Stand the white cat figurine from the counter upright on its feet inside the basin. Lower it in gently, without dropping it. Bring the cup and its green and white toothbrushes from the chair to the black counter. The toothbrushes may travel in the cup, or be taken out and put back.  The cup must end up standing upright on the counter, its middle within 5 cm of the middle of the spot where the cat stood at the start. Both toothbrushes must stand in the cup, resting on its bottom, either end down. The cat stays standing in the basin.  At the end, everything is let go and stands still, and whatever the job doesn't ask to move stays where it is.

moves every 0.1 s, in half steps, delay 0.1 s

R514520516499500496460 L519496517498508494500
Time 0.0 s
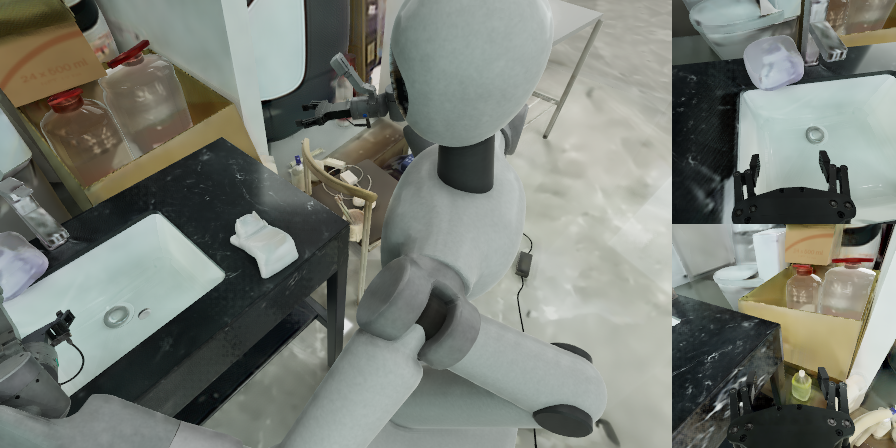C548 R474657486405525518519502598071e578685421 L372657329444556562574500567071e478651270

R528542531499500490460 L536490536497516491500
R535554541500502487468 L542484542497520491500
R535552541498502488487 L542486542496520489500
R537552538498502488500 L542486540496518489500
R537552538498502488500 L540484541496518489500
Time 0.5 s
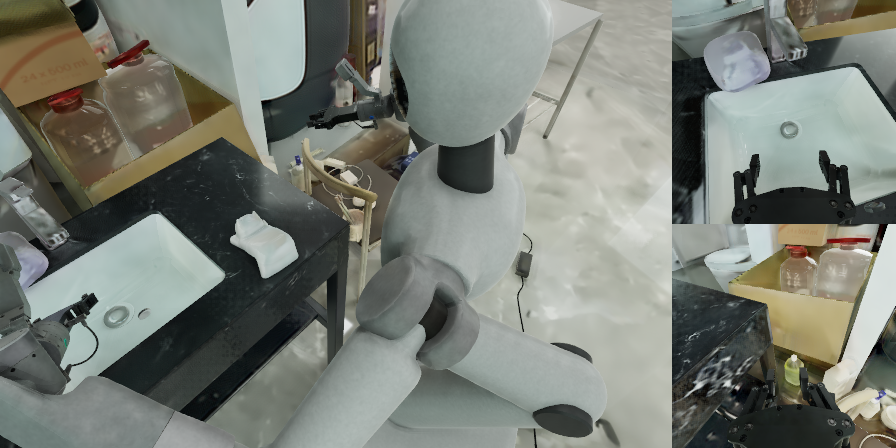C548 R481667494407532518520502598028e583684424 L382655338459562567583494556071e475646269

R535554539498502488500 L542484542494518489500
R535552541498502488500 L539486539495518491500e483458493
R537552540498502488500 L542486540497520491500e485456493
R537552540500502487500 L538488535494518489500
R537554538499502485500 L542488540494518489500
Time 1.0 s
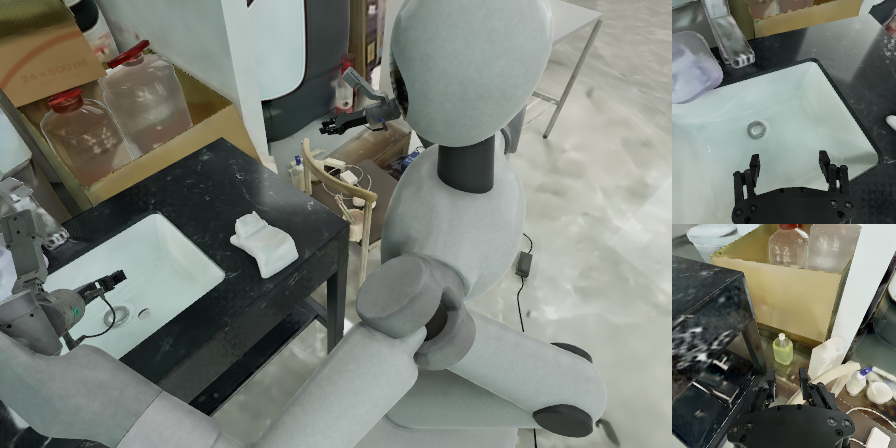C548 R491681504411543519521502598028e589682428 L394651350480568570591486539071e470637269

R536556536497502486500 L541488543496518489500
R535556534498500488500 L543490544496518489500e482464508
R537558532498500488500 L543492544497518491500e484462508
R536560530498502488500 L539494537495516491500
R535560526498502488500 L542494540497518491500
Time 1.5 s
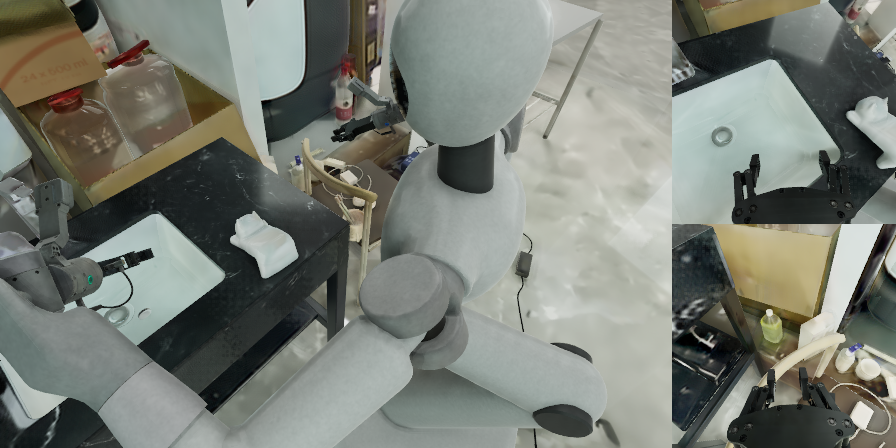C548 R498694512416551518522501598028e593680432 L405650360497572570594478526071e466630272

R534562520499502490500e525488510 L543496544497518491500
R533562516499500490500e524488508 L543498544496518489500e481470519
R534570512498500488500 L543498544496516489500e481466519
R530568508498500488500 L539500539495516491500
R530568502499500490500 L542500542495516491500
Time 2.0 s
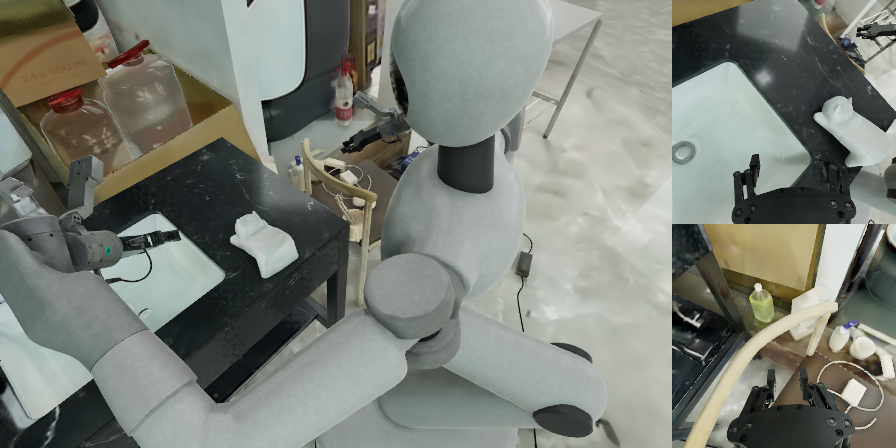C548 R506710516421559518523500597028e597678433 L416649371515573567594469512071e461625277

R529568498499500492500 L543502544497516491500
R526570491497502492500 L546502545497518491500
R524570485497502492500 L542504542497516491500
R523570481497500492500 L542504542497516492500
R522570479497500492500 L544504542497516491500
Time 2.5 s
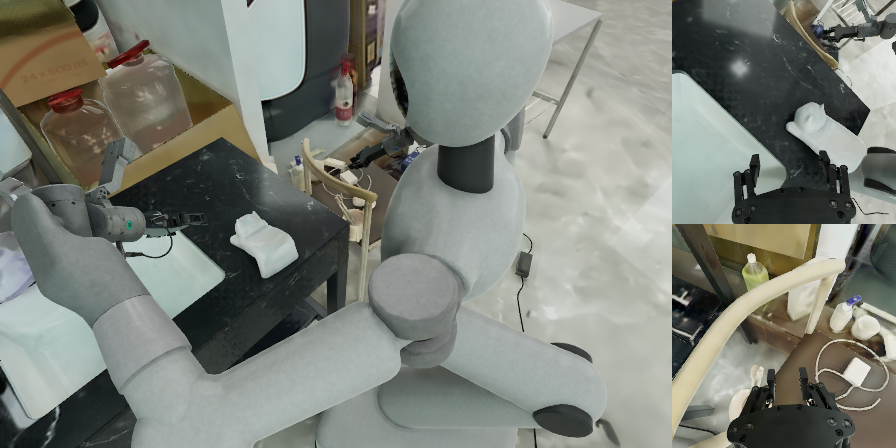C548 R513728515426565518523499597028e598678431 L428650383532573561592460499071e457619285

R512544487 L528502526498510494500
R511538488497500497500 L521502522497508497500
R512540487499500496500 L526504525498510494500e491474522
R514544486 L529502528498512494500e492472524
R507528491 L511504513
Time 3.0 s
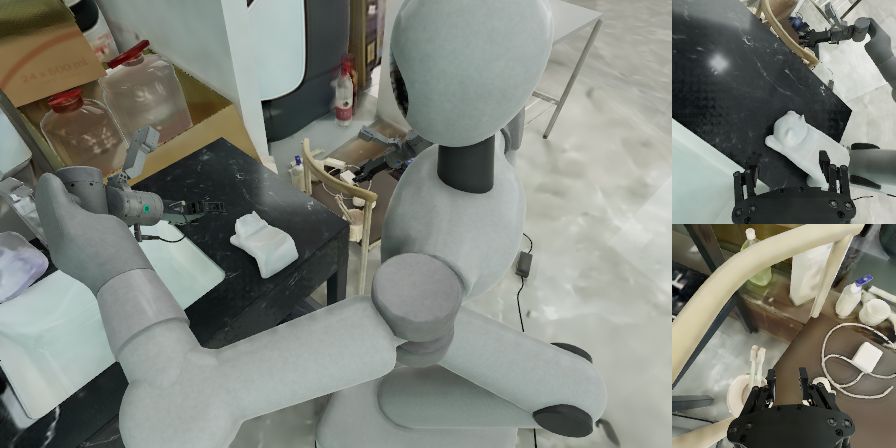C548 R516738512428567517523500597028e598679429 L436650389542571556589455491071e455615290

R508522493499500496500 L511500513499504498500
R508522493 L513500512499504496500
R508524493 L515502514499506496500e498474513
R506522494 L512502511e500468511
R504518494 L505502507496502501500
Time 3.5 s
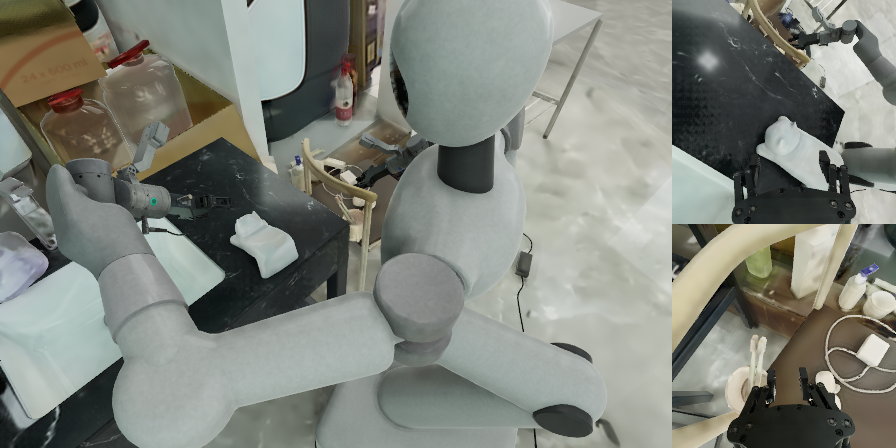C548 R518743510429568517523500597028e598679428 L439651393546571554587453488071e454611294

R504514494499500496500 L507500508497504499500
R504514494 L510500509
R505514496 L509502507499504498500e501476508
R503512497 L507502508e501470508
R501508497 L498502501
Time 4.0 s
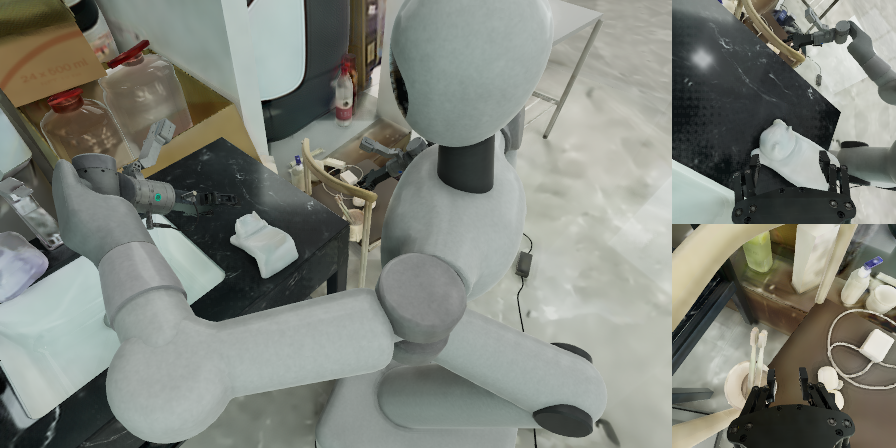C548 R519746509430569517523500597028e598679427 L441651395549570552586451485071e454608296

hold
hold
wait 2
R497524491500506500495 L508526504
R494548483500512500495 L513552508500502500500
R493560473498512501500 L522564507499506498500
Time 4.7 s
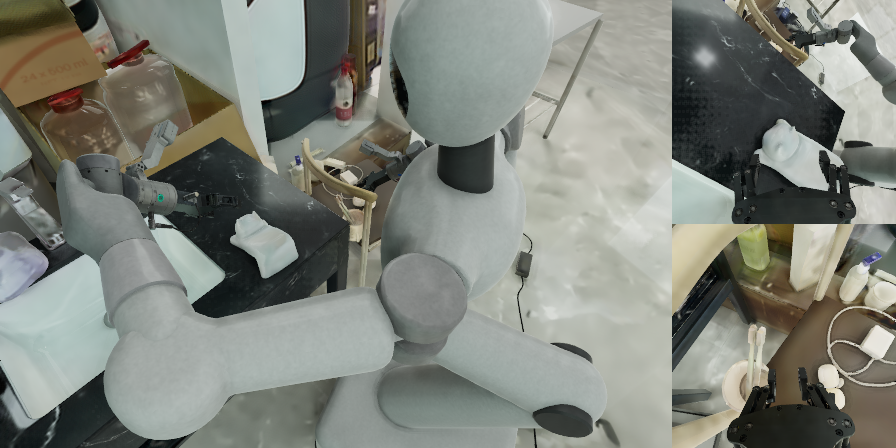C548 R519751508431569520528500596024e596680425 L442656395548571551587452485071e454607297

R491558474500512500500 L523562511e496514508
R493554481500510500500 L525554517500506500500e497506516
R495548485 L522546515498508501500
R497538492500504500500 L520534516499508498500
R499522496 L512522509
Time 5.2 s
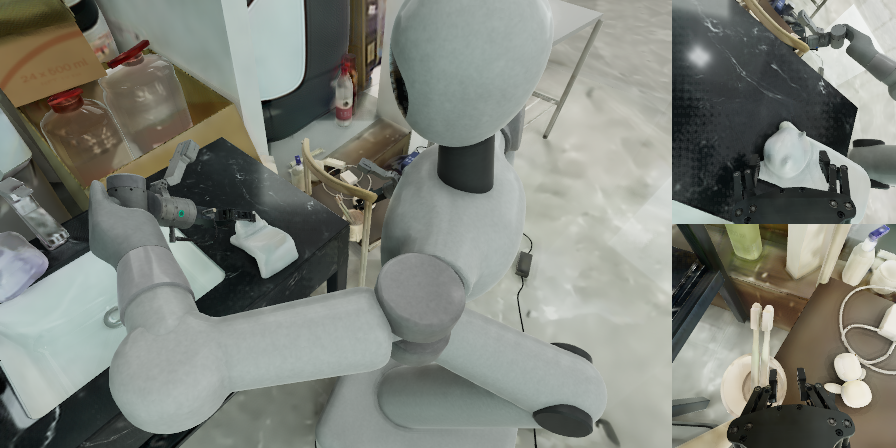C548 R518763504432569525534499594023e592682421 L447667399551571549586452481071e453611299

R499516498 L509518507500504500500
R498518501 L510518509
R501518502 L512520509498504501500
R499514503 L511514507e498494513
R501512504 L508512506499504498500e498492513
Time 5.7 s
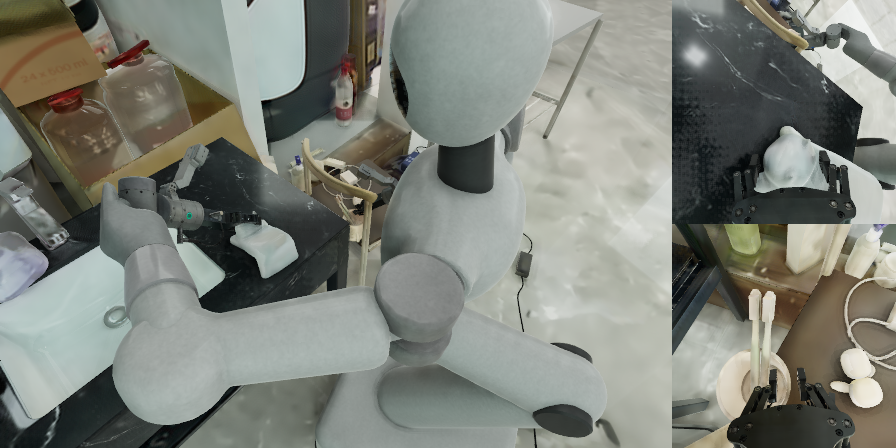C548 R517769503433569525535500594023e590683422 L450672401553571547585452478071e452612302

R501512502 L504512505
R501512504 L506512506
R499512504 L506512506500502500500
R499506504 L506508504
L503506503
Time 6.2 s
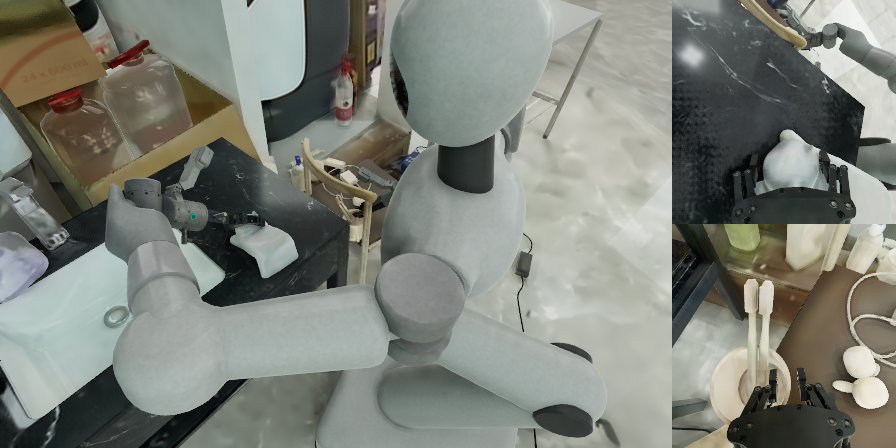C548 R517772503433569525535500594023e589683423 L450674402553571546584452477071e452612304

L502504499
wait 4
R500500500500500500494 L500502500500502500494
R500500500500500500494 L500502500500502500494
R500500500500500500489 L500504500498500501489
R500500500500500500491 L497504499498500501489
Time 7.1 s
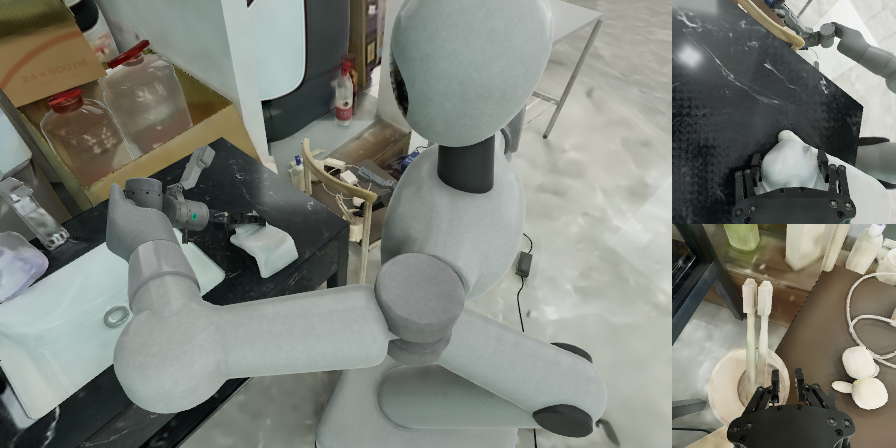C548 R517772504433569526535499594017e588683423 L451674402554570546584451476067e452612304

R500500500500500500492 L497504499498500501494
R500500500500500500494 L497504499498500501494
R500500500500500500495 L499504498498500501494
R500500500500500500495 L499504498498500501504
R500500500500500500495 L497504499
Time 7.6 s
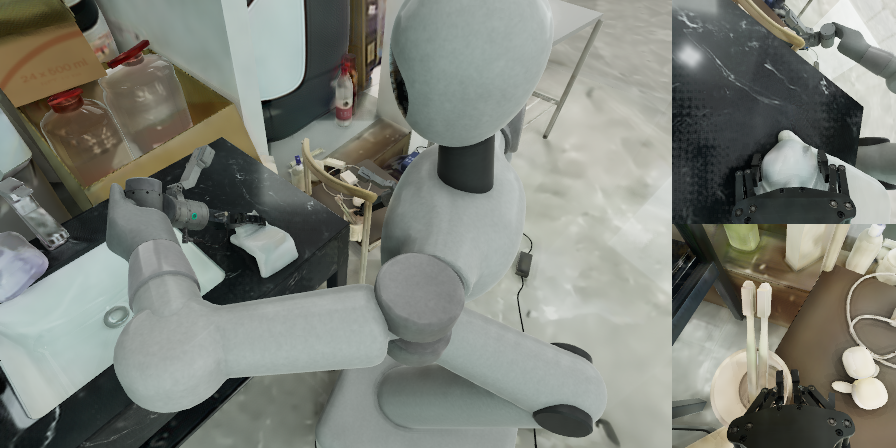C548 R517772504433569526535499594009e588683423 L451674402554570546584451476067e452612304

R500500500500500500504 L497504499
L499504498
L499504498
L499504498
L499504498
L499504498
L499504498
L499504498
L499504498
L499504498
L499504498
L499504498
L499504498
R501474504500500500490 L499488498500498500490
R503450509 L499474498500496500490
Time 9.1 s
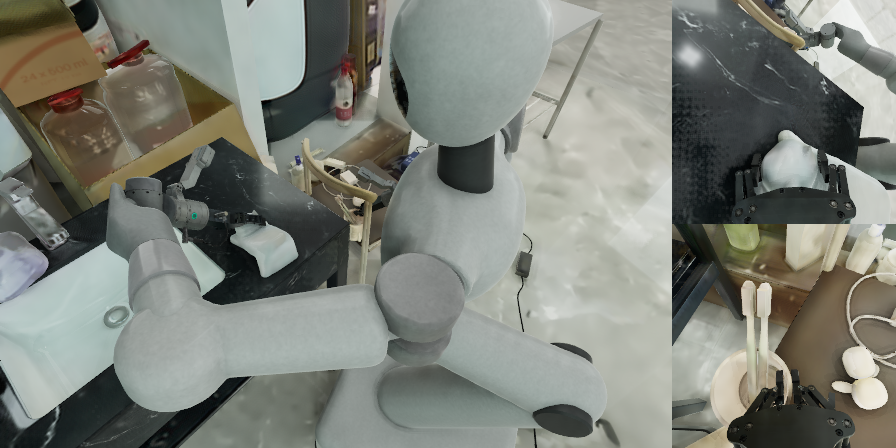C548 R517771504433569525535499594009e589683423 L451674403554571546584451476067e452612304

R514424533 L494448496501490502490
R527412554 L493422498503488501490
R524394562 L490412497504484501490
R515388548 L489414493506478500490
R506430523 L494442496506488500490
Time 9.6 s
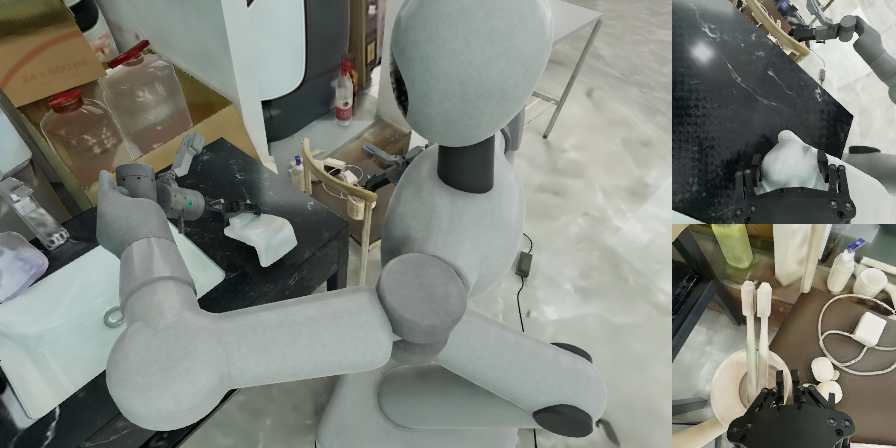C548 R521750513433570525535500594009e595681425 L449662400547572551587452488067e453608298

R503476509 L499470503e504484494
R503502497 L504486505
L501486504
L501486504
L504486505
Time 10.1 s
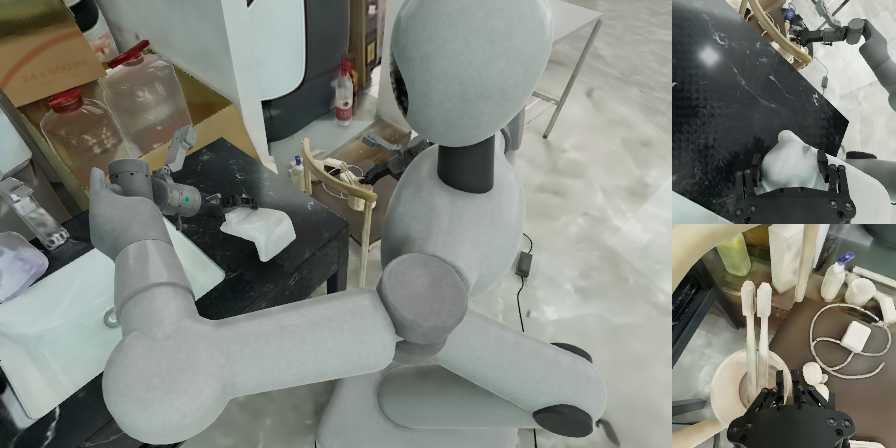C548 R522744516433569526535499594009e597680426 L448658400545572553587452490067e454606295

L501488504
L501492502
L501496502
hold
hold
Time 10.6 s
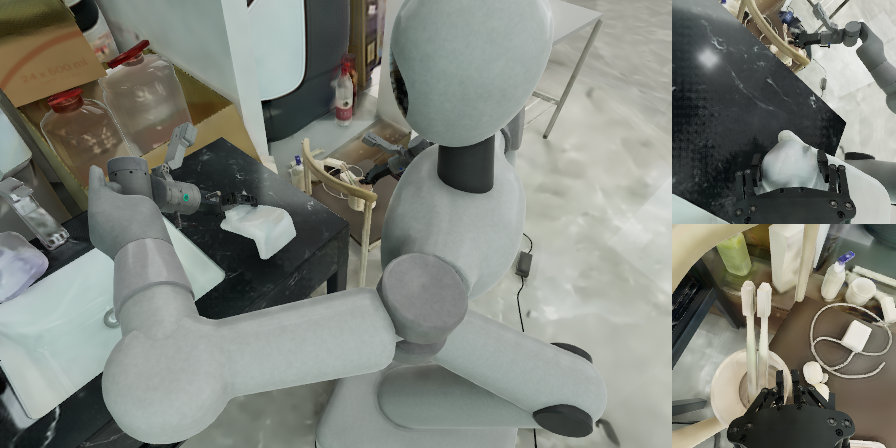C548 R522744516433569526535499594009e597680426 L448657400545571554587452490067e454605295

R496470501 L485498495500494500490
R493440505500498500493 L468500488500488500490
R491424510 L457502481500486500490
R493426511 L460502482499486498490
R493426509500496500493 L462504482497486499490e504488488
R493426509 L462504482498486501490e506486487
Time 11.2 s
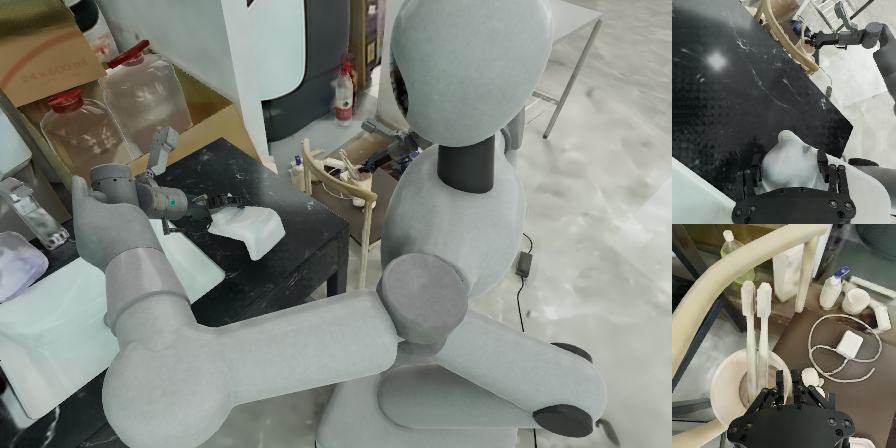C548 R520730516432570524534501594009e600678428 L441656397541570558587451498067e455606292

R492426513 L457502481498486501490
R491428510502498499493 L457502481500486500490
R489426506502496499493 L459504480500486500490
R486426503503494501493 L459504480500486500490
R482428498503494501493 L462504482499486498490
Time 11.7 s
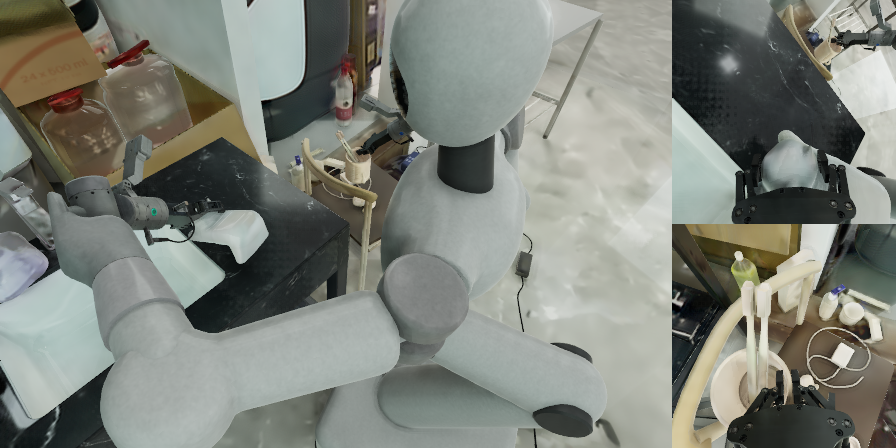C548 R518711518432570522531501595009e602675434 L431656393533571563587452508067e456604290

R481430494502494499493 L462504482499484498490e504488492
R475430488502490499493 L460504482498486501490e504486494
R469430485503488501493 L457504479497486503490
R466436480503488501493 L459502480500486500490
R464440475502488499493e514470540 L461502480499486498490
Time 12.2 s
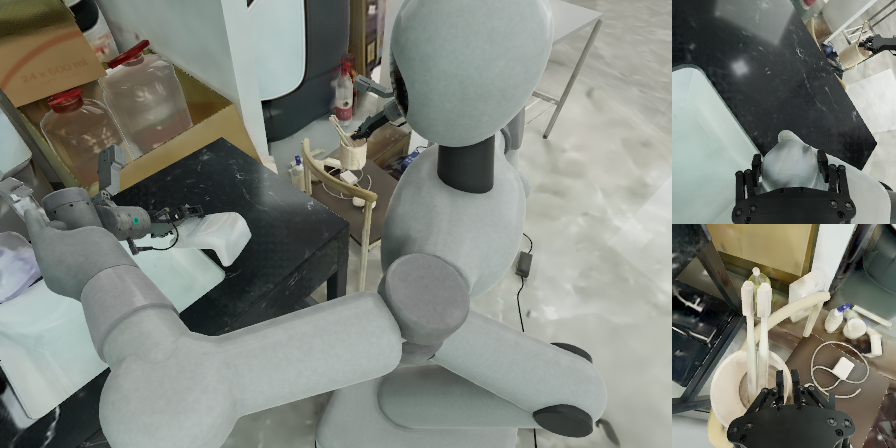C548 R512694514430569517524501597009e603671441 L421656389525571566586452519067e457603288

R460444470502486499493e515466542 L462502482499486498490
R463452468503484497493 L460502482500486500490
R461458463502484499493 L459504480500486500490e503490497
R456456460503484501493 L462504482500486500490e502488499
R455458456500484500493e496472537 L459504480496486501490
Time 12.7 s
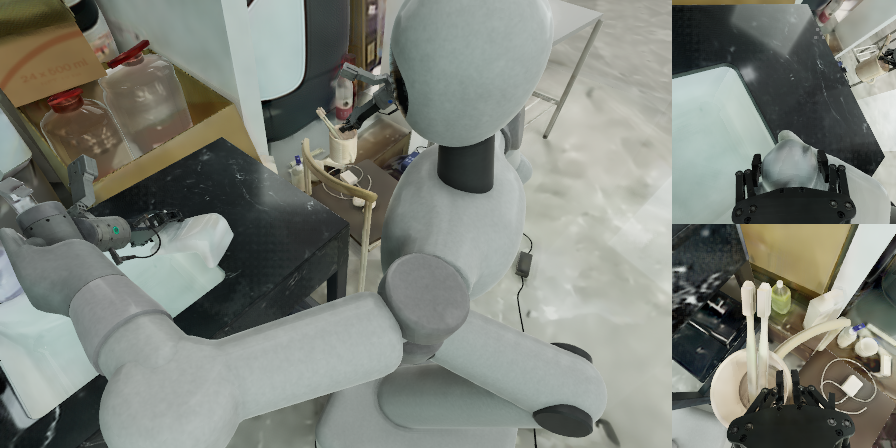C548 R501681504428569507509500600009e604664451 L410656384517570569582451530067e457603287

R455456456500484500493e497466541 L460504482498486501490
R457460462504484499493 L460506482500486500490
R456460460503482501493 L464510481500486500490
R456458458503482501493 L462512482500486500490
R456458458502484499493 L462514482499486498490
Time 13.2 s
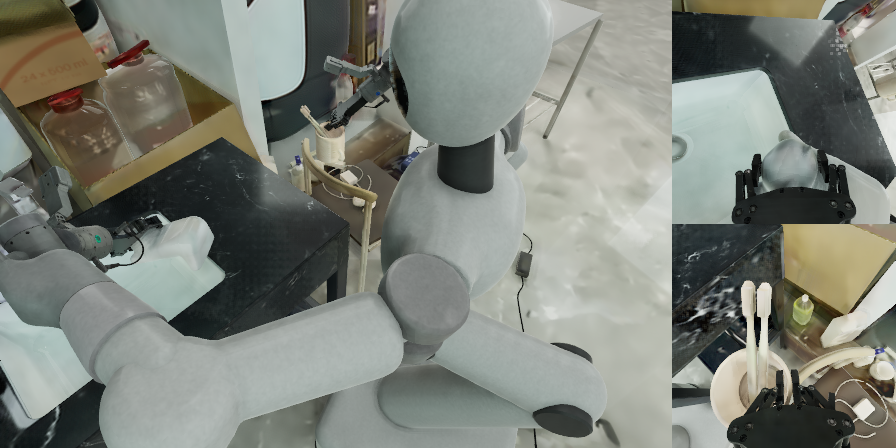C548 R490671493428569495494501600009e601658460 L400657380508570571578451540067e457603287

R455458456502484499493e479462543 L462518483497486499490
R454458459503484501493e479458543 L468520486498486501490e499498504
R459462461504484499493 L469522485500488500490e499498503
R458462460502484499493 L466526482498488501490
R457462456501484502493 L469528485499488498490
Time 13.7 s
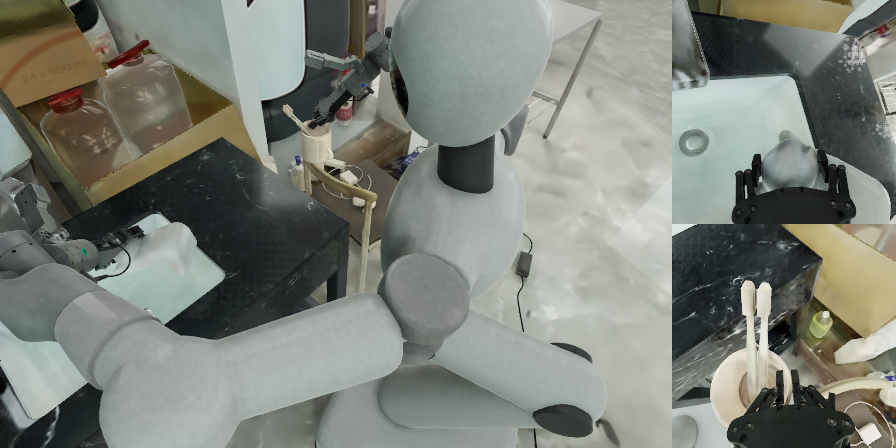C548 R480662482430570486481500598009e595651468 L392660377500570571573451548067e457604287

R458464453501486502493 L474534486497488499490
R461468448503486501493 L475534488498488501490
R464468445503486501493e466474523 L477534489500488500490
R465472442501488502493e467478520 L476538487499490498490
R468478445502488499493 L478540486499490498490
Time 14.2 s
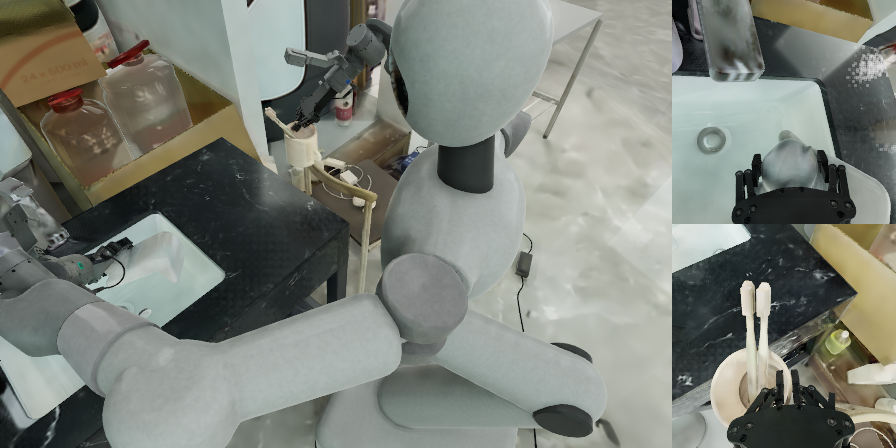C548 R470655467432569476468501595009e585646474 L385668374493570571567451556067e456607288

R469482437502488499493 L482540491500490500490
R471482434503490501493 L486542490500492500490
R477490440504492501493 L486542490500492500490
R480494437503492501493 L486544490497492499490
R481496435503492501493 L489544493497492499490
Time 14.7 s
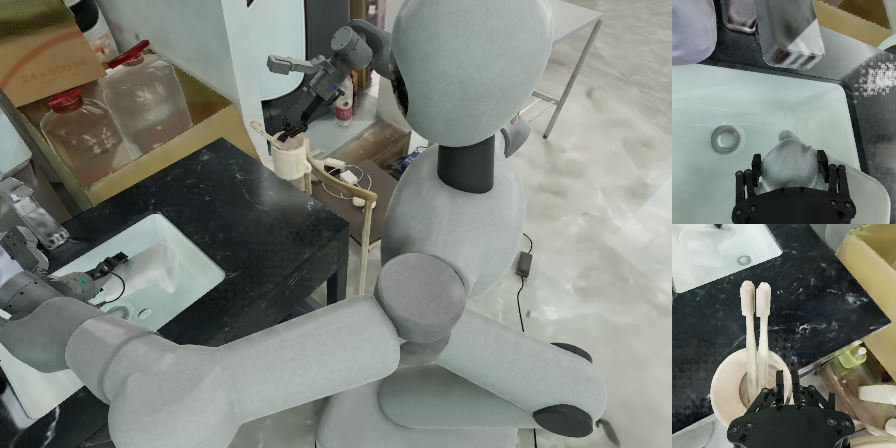C548 R463652449434569470459501591009e577640478 L380678371487570570562451561067e456612289

R481498435502492499493 L487542494500492500490
R483500432502492499493 L489544493500494500490
R483498432503494501493 L489544493499492498490
R482498430501492502493 L490544495499492498490
R482498430501492502493 L489544493498494501490
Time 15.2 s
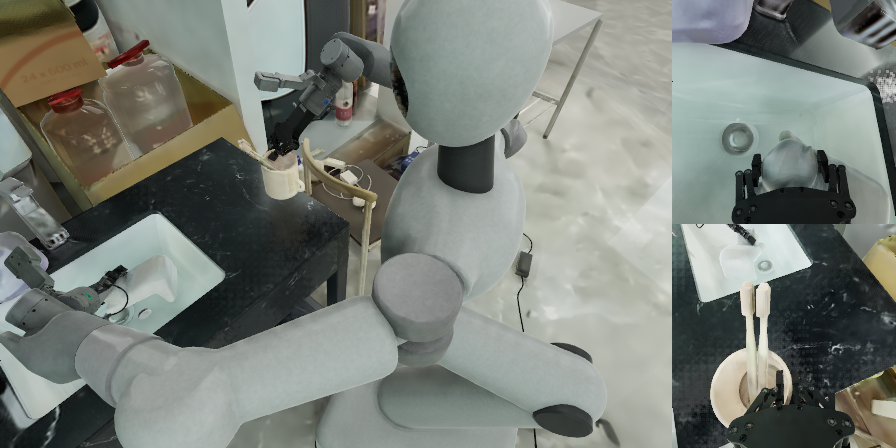C548 R459652433436569466454501589009e570636480 L377687370482570569558451565067e455616290

R482500430503492501493e456490501 L489544493498494501490
R482500430503492501493e453490498 L490544495499494498490
R480498431501494502493 L492544494499494498490
R482498430501492502493 L492544496500494500490
R483498428501492502493e445496489 L494546496
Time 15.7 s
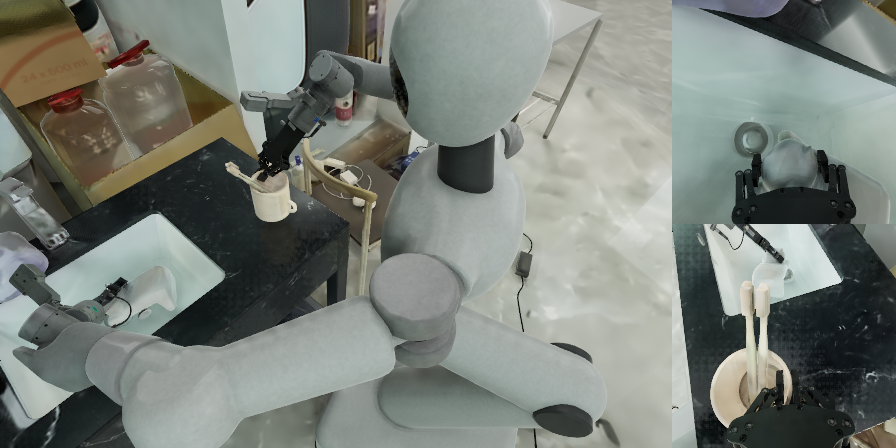C548 R455653415438569463449500586009e559636479 L374697369479570568555451568067e455621293

R482498430501494502493e445490489 L497546497497496499490
R488498460 L499530498
R490506465500496500493 L502526499
R486512465500496500493e473482497 L500528500
R488512460e475474500 L504532499
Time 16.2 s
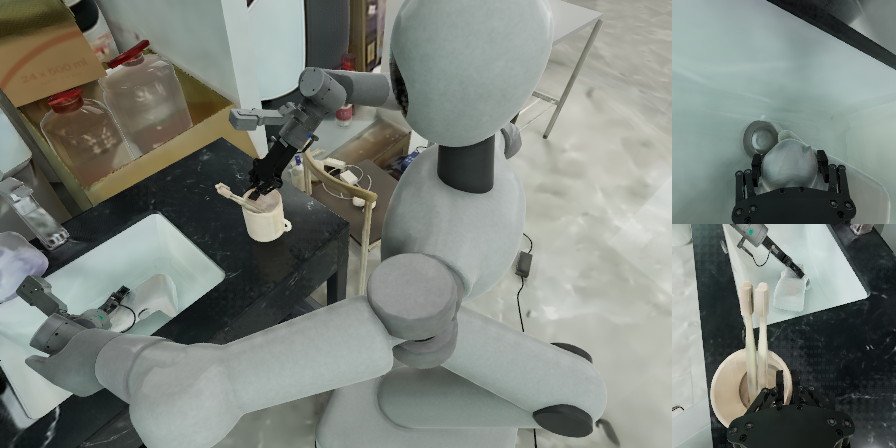C548 R452654401440569459444501583009e549636476 L373704368477571567553451570067e454626296

R492506484 L503522497e503518503
R496512495 L501518497
R496518499e505478509 L500516500
R499522498e508472510 L502516499
R498516505 L504514501
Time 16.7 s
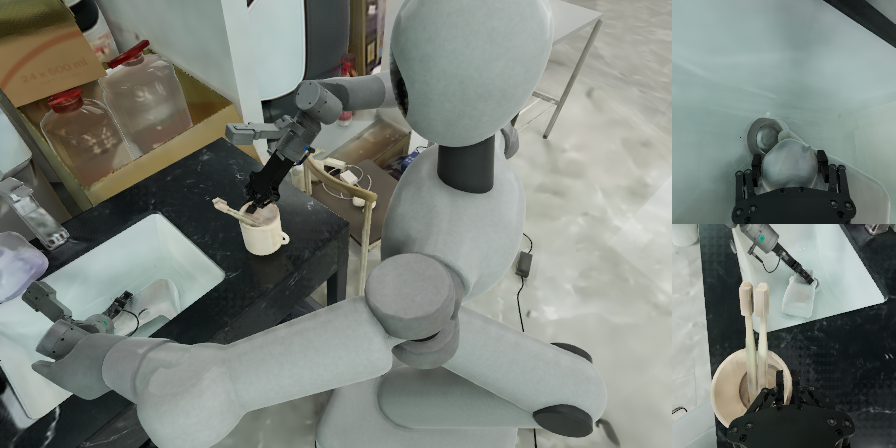C548 R451658397441569458443501582009e547632477 L373709368477571567553451570067e455629297

R499514503 L503512501
R498512501 L503512501
R498514501e504478505 L502512499
R498514501e503474508 L504514499
R498510507 L504512499
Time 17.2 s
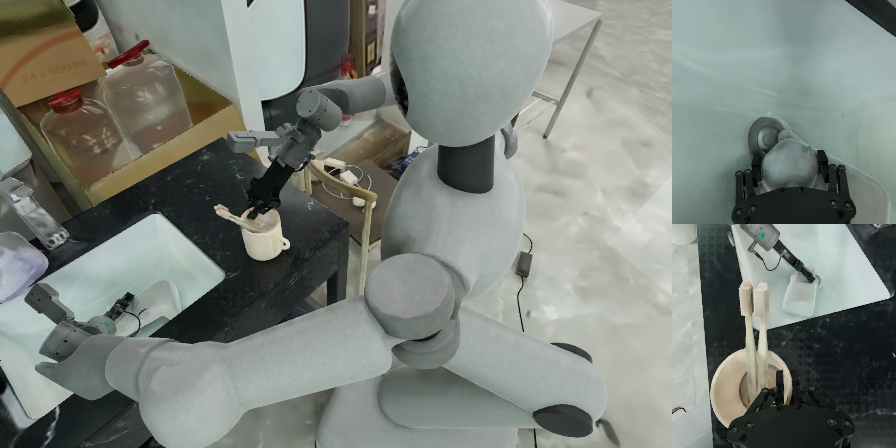C548 R451661396441569458443501582009e548629478 L373711368477571567553451570067e455630298

R498504505 L504508499
R497500503 L502506499
R497500503 L502506499
R498500505 L504506499
R498500505 L503506497
